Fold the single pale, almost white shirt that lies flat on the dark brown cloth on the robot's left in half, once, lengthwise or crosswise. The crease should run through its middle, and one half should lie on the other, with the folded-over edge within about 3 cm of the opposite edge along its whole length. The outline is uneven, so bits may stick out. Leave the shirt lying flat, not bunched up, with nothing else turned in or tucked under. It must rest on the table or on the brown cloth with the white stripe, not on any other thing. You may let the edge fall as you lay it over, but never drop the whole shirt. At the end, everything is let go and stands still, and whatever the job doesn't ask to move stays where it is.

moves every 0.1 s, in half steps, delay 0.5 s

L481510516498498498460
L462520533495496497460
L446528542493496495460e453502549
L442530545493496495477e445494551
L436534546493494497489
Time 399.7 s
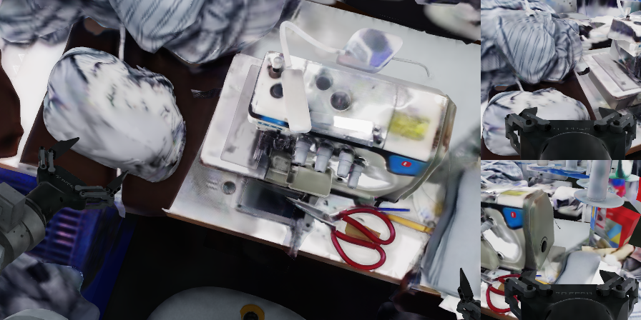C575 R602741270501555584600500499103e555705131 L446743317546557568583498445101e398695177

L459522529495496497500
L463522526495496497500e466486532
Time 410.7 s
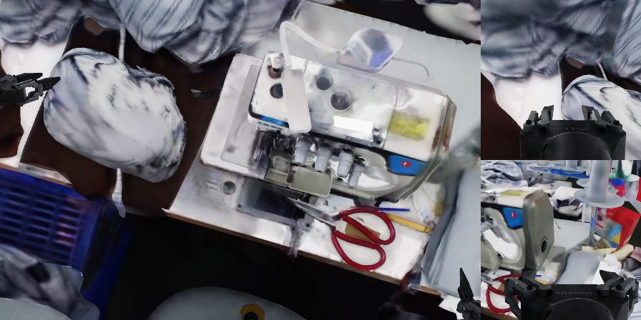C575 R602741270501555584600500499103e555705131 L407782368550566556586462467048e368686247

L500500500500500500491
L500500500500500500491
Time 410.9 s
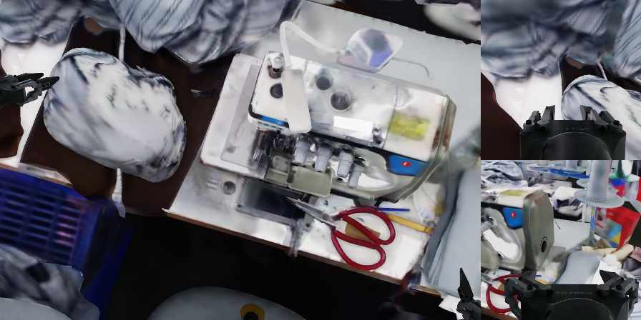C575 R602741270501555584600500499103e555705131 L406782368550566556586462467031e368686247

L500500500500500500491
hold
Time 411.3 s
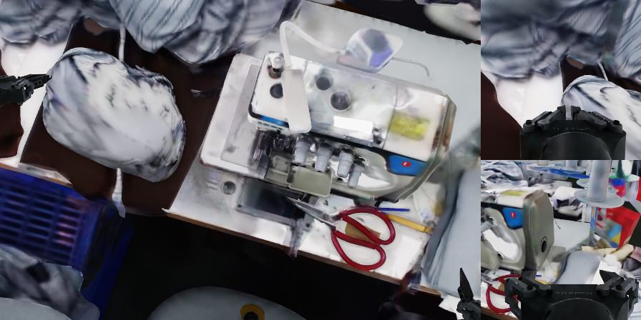C575 R602741270501555584600500499103e555705131 L406782368550566556586462467009e368686247

hold
L500500500500500500540
L500500500500500500540
L500500500500500500534
L500500500500500500514
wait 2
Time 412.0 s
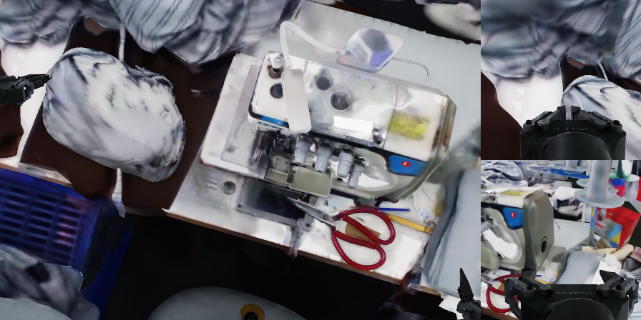C575 R602741270501555584600500499103e555705131 L406782368550566556586462467015e368686247

hold
hold
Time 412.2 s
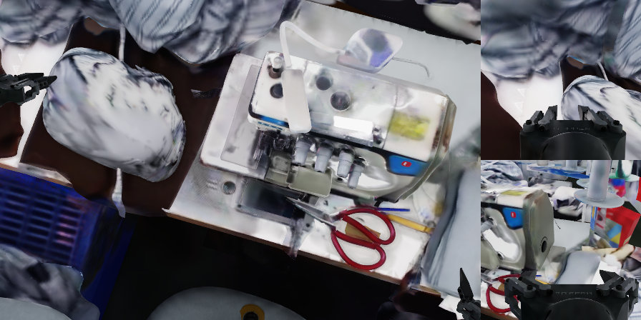C575 R602741270501555584600500499103e555705131 L406782368550566556586462467046e368686247

hold
hold
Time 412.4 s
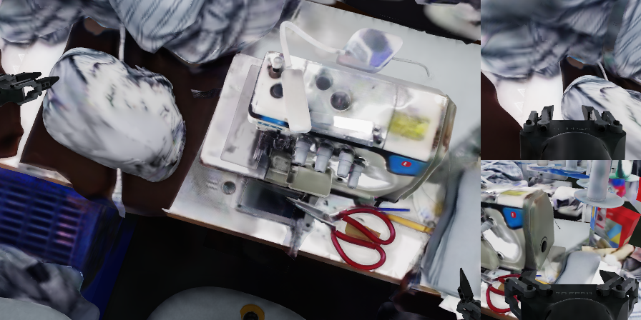C575 R602741270501555584600500499103e555705131 L406782368550566556586462467048e368686247

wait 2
L500500500500500500479
L502500500500500500479
L502500500500500500460
L502500500500500500468
L500500500500500500480
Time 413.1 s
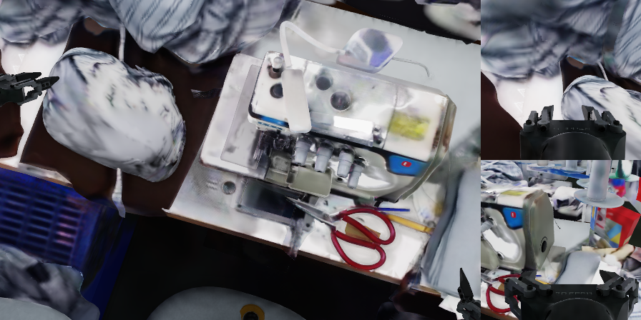C575 R602741270501555584600500499103e555705131 L406782368550566556586462467048e368686247

L500500500500500500491
L500500500500500500491
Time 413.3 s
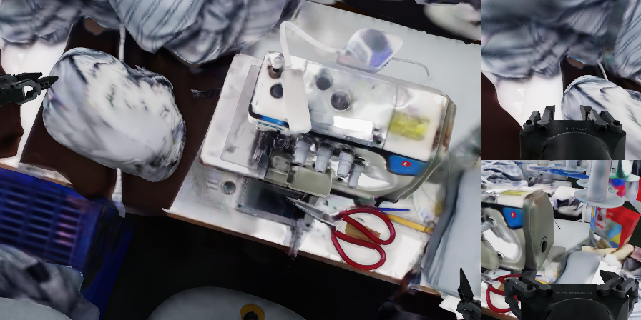C575 R602741270501555584600500499103e555705131 L406782368550566556586462467031e368686247

L500500500500500500491
hold
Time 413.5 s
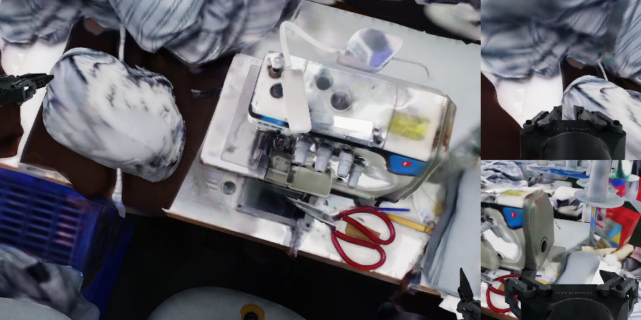C575 R602741270501555584600500499103e555705131 L406782368550566556586462467009e368686247

hold
hold
